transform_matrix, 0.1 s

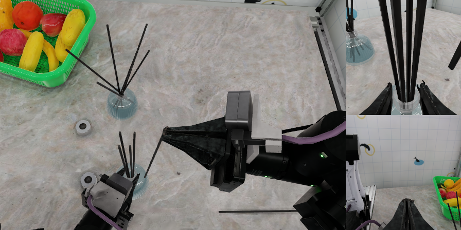R 158 -42 345, 19 98 4, 98 -19 2, 3. L 180 23 74, 85 -48 -21, -50 -87 -1, 28. Camera 4 -5 708, 45 -9 -89, -3 -100 9
right matrix: -0.031 0.981 0.190 0.158 -0.036 -0.191 0.981 -0.042 0.999 0.024 0.041 0.345; gripper: 0.003
left matrix: 0.173 -0.497 0.850 0.180 -0.111 -0.867 -0.485 0.023 0.979 -0.010 -0.206 0.074; gripper: 0.028

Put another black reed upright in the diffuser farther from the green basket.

right matrix: -0.086 0.975 0.203 0.161 -0.060 -0.208 0.976 -0.039 0.995 0.071 0.076 0.347; gripper: 0.000
left matrix: 0.173 -0.497 0.850 0.180 -0.111 -0.868 -0.484 0.024 0.979 -0.011 -0.206 0.074; gripper: 0.018
